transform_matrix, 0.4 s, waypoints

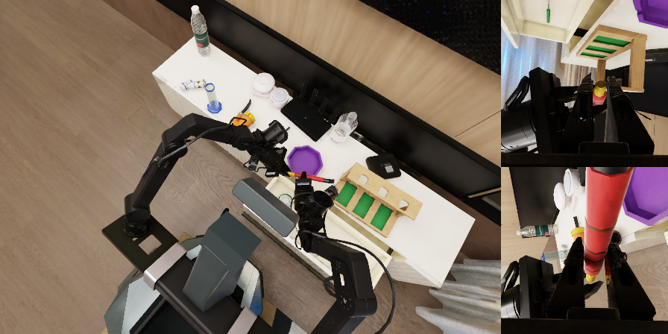R 430 -24 316, 76 52 -39, -22 -35 -91, 16. L 412 23 304, 19 -69 -70, 94 34 -8, 13. Camera 120 -45 1140, 25 21 -94, 64 -77 0
right matrix: 0.613 -0.225 0.758 0.430 -0.776 -0.355 0.522 -0.024 0.151 -0.908 -0.391 0.316; gripper: 0.016
left matrix: -0.293 0.936 0.194 0.412 0.639 0.343 -0.689 0.023 -0.711 -0.077 -0.698 0.304; gripper: 0.013

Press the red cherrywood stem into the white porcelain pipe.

right matrix: 0.611 -0.228 0.758 0.431 -0.776 -0.357 0.519 -0.025 0.153 -0.906 -0.395 0.314; gripper: 0.000
left matrix: -0.292 0.937 0.194 0.409 0.645 0.342 -0.684 0.033 -0.707 -0.075 -0.704 0.313; gripper: 0.028
